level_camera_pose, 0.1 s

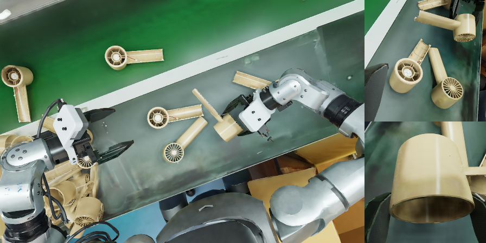R 131 617 -7, -59 64 -49, -64 0 77, 58. L -127 492 -15, 81 48 33, 53 -40 -75, 80. Camera 699, 0 100 0, 100 0 0
R533654248441564451436500577058 L468623246581548533553460425080

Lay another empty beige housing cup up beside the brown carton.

R541651250452577458438505579037
